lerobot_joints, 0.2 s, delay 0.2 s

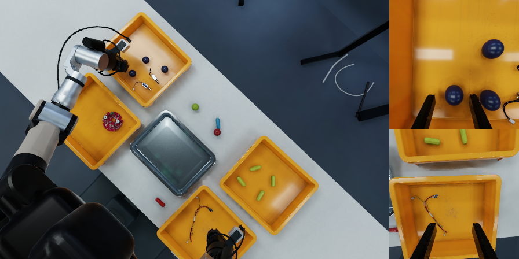R joints 0 -30 -24 -138 -37 109 -79, 211 -366 176, 17 -6 -98, -5 -100 5, 55. L joints -46 41 14 -44 39 61 111, 443 478 38, 34 1 -94, 1 -100 0, 51. Camera 410 -26 1190, 4 4 -100, 70 -72 0
{"right_j1.pos": 0.1, "right_j2.pos": -30.4, "right_j3.pos": -23.7, "right_j4.pos": -138.2, "right_j5.pos": -37.0, "right_j6.pos": 108.9, "right_j7.pos": -79.1, "right_grip.pos": 100, "left_j1.pos": -45.5, "left_j2.pos": 40.6, "left_j3.pos": 14.0, "left_j4.pos": -43.6, "left_j5.pos": 38.7, "left_j6.pos": 60.9, "left_j7.pos": 111.4, "left_grip.pos": 94}

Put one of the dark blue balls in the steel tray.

{"right_j1.pos": 0.1, "right_j2.pos": -30.4, "right_j3.pos": -23.7, "right_j4.pos": -138.2, "right_j5.pos": -37.0, "right_j6.pos": 108.9, "right_j7.pos": -79.1, "right_grip.pos": 100, "left_j1.pos": -49.4, "left_j2.pos": 39.9, "left_j3.pos": 13.6, "left_j4.pos": -34.5, "left_j5.pos": 39.1, "left_j6.pos": 56.2, "left_j7.pos": 115.2, "left_grip.pos": 90}
